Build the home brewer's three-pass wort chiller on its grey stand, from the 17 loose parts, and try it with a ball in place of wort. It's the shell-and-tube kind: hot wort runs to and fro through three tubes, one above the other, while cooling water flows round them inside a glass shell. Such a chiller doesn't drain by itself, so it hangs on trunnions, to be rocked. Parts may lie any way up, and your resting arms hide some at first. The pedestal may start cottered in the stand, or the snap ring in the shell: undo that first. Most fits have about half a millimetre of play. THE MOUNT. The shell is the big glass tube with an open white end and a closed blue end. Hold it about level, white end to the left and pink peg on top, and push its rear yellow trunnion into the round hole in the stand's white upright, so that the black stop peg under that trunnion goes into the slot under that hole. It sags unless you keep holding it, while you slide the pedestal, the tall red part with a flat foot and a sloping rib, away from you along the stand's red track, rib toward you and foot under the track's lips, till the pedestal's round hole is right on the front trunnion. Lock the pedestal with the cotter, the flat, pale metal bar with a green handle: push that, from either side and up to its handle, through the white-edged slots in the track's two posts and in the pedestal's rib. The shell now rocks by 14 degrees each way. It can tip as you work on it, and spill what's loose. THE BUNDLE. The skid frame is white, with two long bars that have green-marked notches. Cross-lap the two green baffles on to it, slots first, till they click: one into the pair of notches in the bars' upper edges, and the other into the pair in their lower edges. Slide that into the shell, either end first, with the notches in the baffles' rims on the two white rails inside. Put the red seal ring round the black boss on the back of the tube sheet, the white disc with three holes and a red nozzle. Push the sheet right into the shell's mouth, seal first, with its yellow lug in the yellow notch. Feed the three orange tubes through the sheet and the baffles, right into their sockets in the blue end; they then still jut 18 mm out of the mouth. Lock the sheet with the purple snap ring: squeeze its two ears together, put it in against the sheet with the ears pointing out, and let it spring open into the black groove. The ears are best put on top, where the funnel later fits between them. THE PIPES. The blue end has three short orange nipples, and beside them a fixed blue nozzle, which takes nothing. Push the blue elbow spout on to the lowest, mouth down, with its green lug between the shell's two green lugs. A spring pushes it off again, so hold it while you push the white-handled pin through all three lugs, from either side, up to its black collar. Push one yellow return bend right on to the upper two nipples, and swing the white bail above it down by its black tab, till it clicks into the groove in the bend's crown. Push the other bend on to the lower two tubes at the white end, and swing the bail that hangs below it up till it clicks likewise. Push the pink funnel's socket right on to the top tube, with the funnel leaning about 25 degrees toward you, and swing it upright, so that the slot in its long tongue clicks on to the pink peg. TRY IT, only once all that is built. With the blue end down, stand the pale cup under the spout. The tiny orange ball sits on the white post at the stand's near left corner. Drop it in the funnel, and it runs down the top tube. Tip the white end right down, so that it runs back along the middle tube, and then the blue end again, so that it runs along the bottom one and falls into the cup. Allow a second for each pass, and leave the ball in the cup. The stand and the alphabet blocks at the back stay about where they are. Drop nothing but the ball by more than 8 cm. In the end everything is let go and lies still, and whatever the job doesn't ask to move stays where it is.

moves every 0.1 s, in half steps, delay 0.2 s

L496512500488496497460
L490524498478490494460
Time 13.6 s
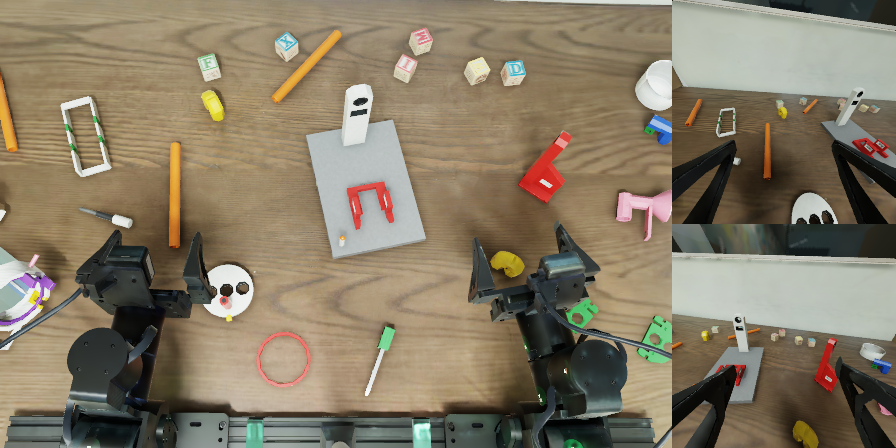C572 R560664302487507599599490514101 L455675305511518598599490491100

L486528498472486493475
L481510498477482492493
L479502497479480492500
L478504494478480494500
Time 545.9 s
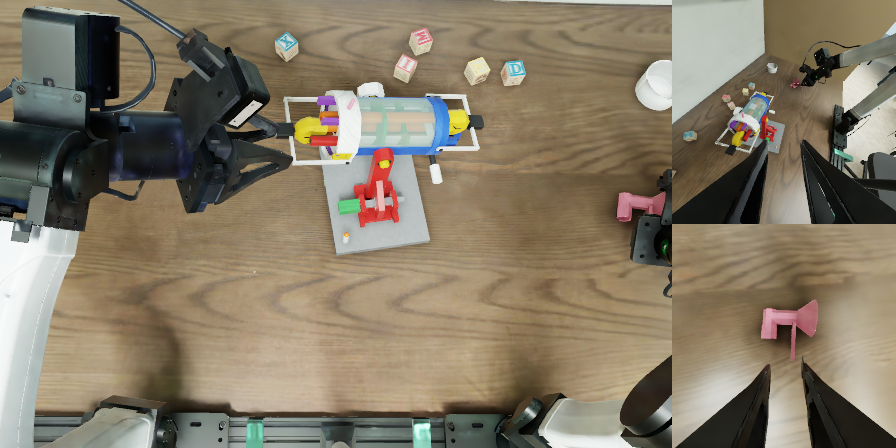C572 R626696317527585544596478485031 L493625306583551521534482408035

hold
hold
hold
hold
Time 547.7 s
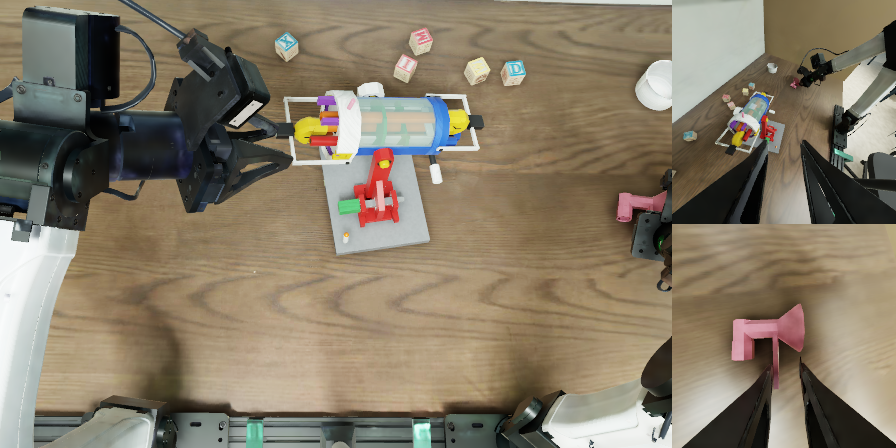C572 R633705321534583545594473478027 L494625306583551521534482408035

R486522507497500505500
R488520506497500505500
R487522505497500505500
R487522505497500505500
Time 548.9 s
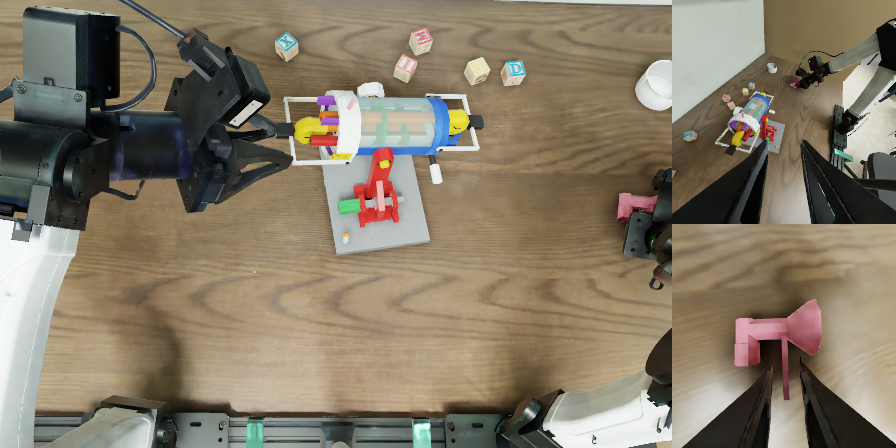C572 R631708322532584544594475478027 L494625306583551521534482408035

R500500500500500500473
R500500500500500500493
R500500500500500500495
R500500500500500500495
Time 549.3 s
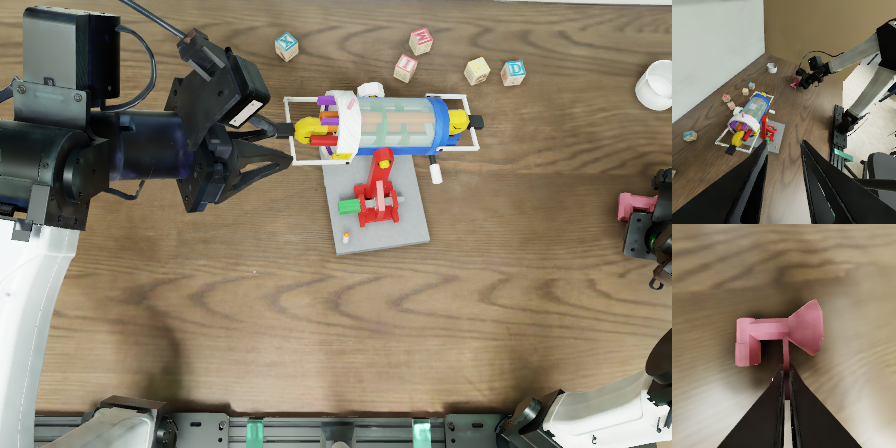C572 R631708322532584544594475478005 L494625306583551521534482408035

R500500500500500500495
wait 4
R500464500 L500500500500500500511
R500430500504500497495 L500500500500500500511
R478390527508476484495 L500500500500500500505
R462358562517452468495
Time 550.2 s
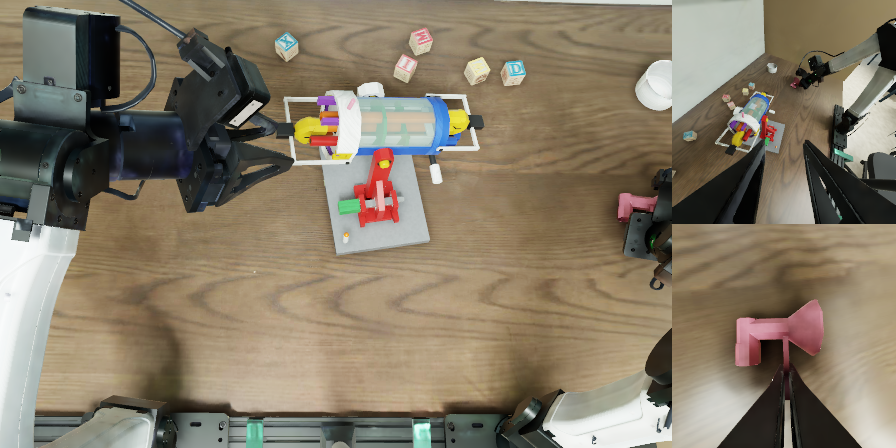C572 R629707320530586541595477479005 L494625306583551521534482408045

R437340592525426448495
R418340598526412435495
R396352588525406432495
R381364570523408433495
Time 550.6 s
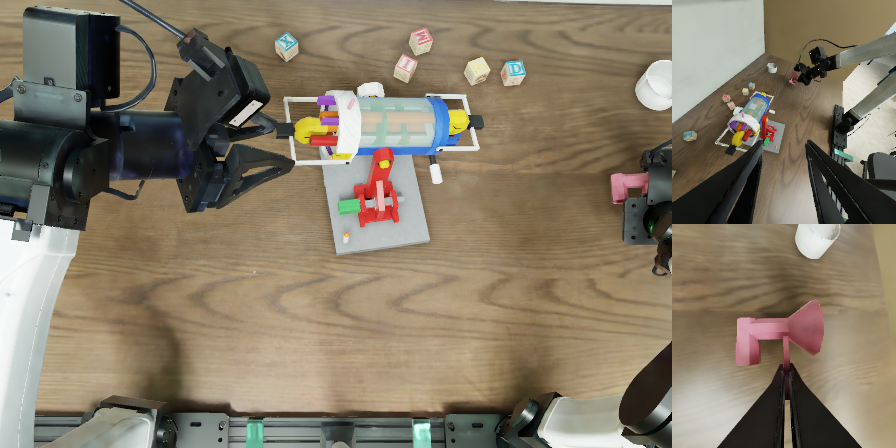C572 R619689330532576557591459504005 L494625306583551521534482408045

R370376551524412436495
R362382539524416440495
R357388525528420447495
R352390518531422453495
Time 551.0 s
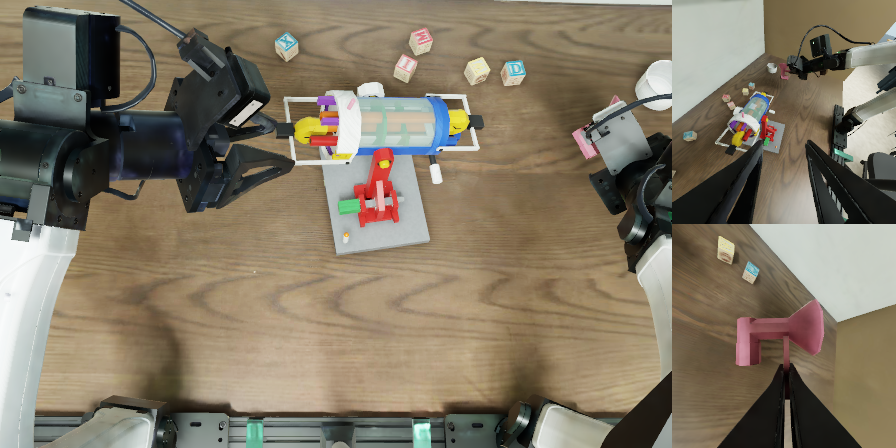C572 R598671339521558579564431534005 L494625306583551521534482408045

R349390506534424461495
R345388495534426465495
R344390479537428473495
R342388469539428479495
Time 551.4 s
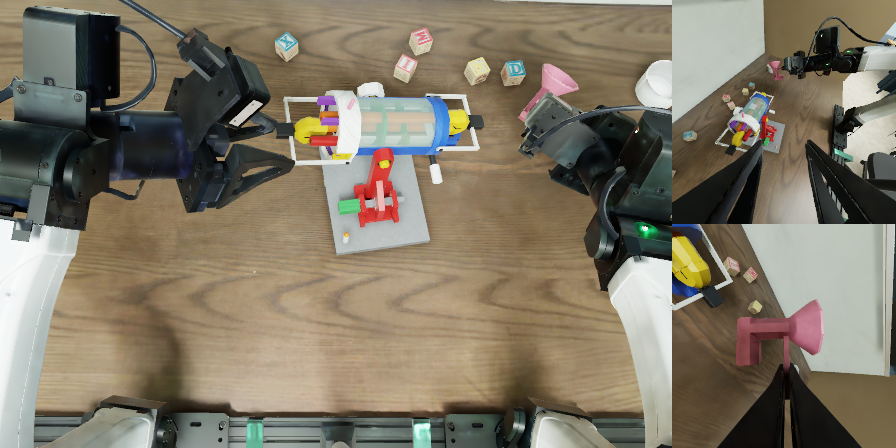C572 R574657340497544590533415542005 L494625306583551521534482408045

R344386455539428483495
R345388444539428488495
R350384429540430490495
R355378418543430494495
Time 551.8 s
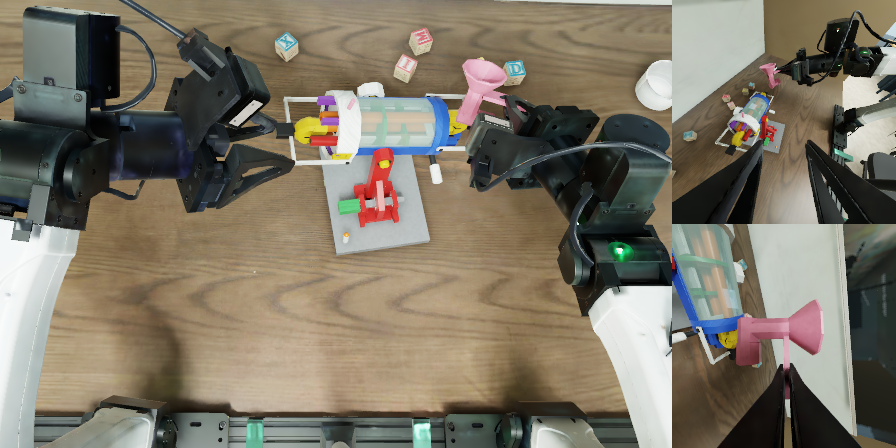C572 R547644333462530588508407536005 L494625306583551521534482408045

R366374401544430496495
R373378391546430497495
R385404408535438501495
R397428429525448503495
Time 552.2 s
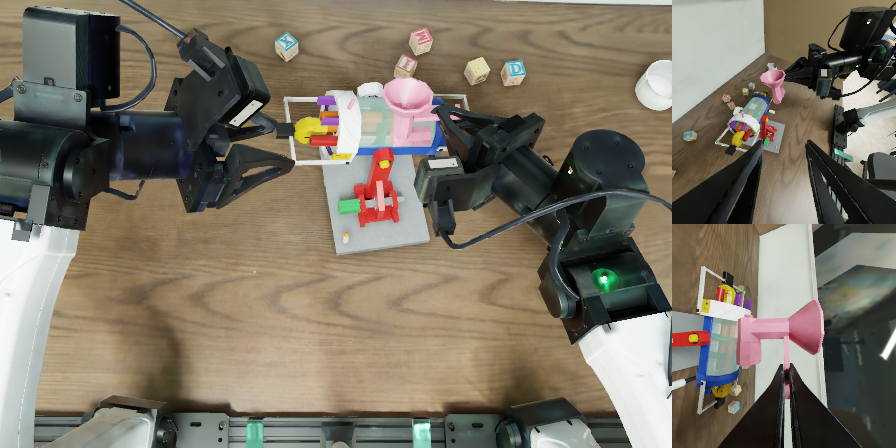C572 R528633321436518575498402522005 L494625306583551521534482408045

R426456474514470502495
R448474506511488501495
R475478515508498502495
R491472509510502502495
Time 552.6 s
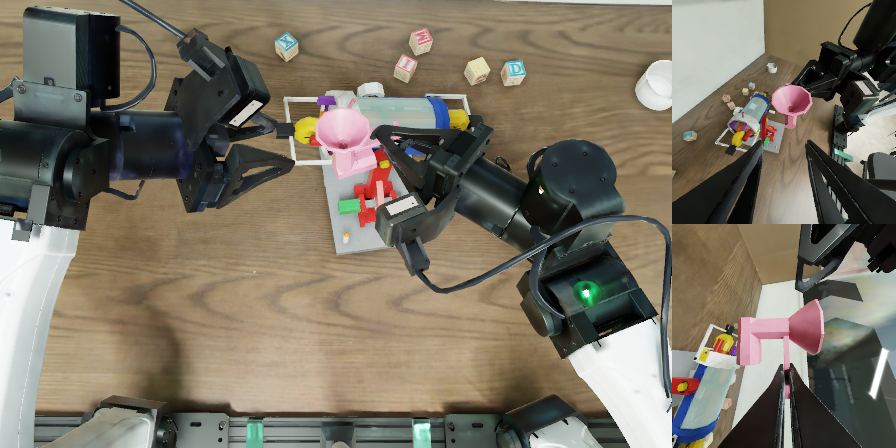C572 R514629315421514560495401516005 L494625306583551521534482408045

R503460504512504503495
R503460499510502502495
R503462499510502502495
R503462499510502502495
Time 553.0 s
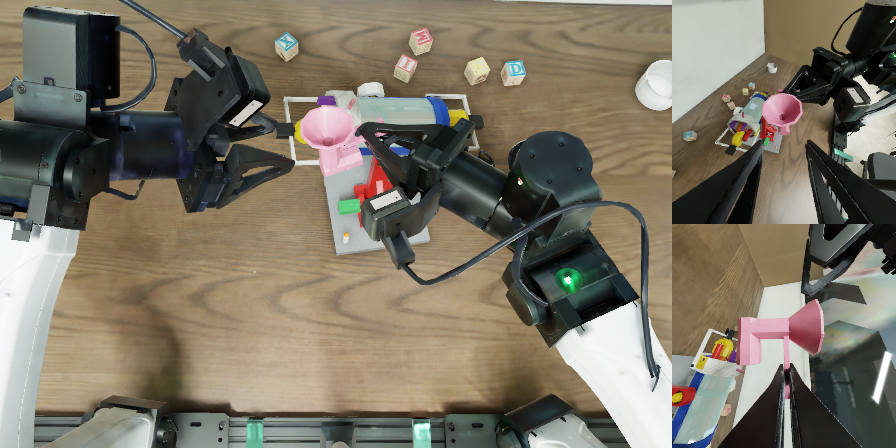C572 R512630316422514560494401516005 L494625306583551521534482408045

R504472497508502502495
R504480497506500501495
R502486496
R502490496
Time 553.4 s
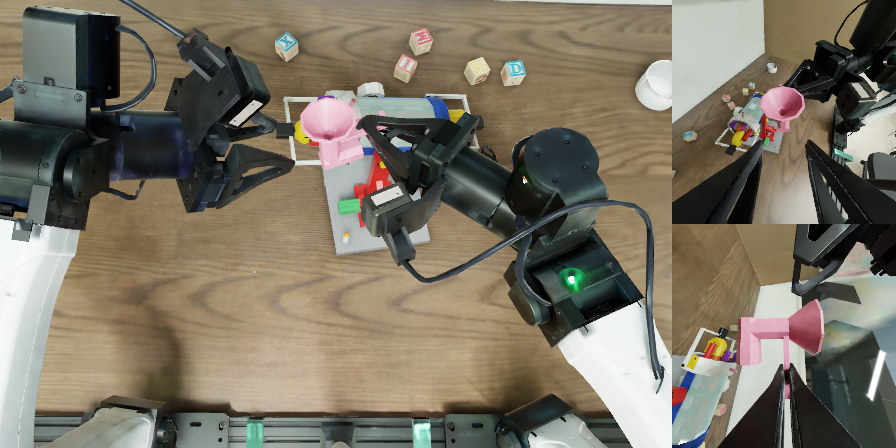C572 R512627316422512561495401513005 L494625306583551521534482408045

R502494496
hold
hold
hold
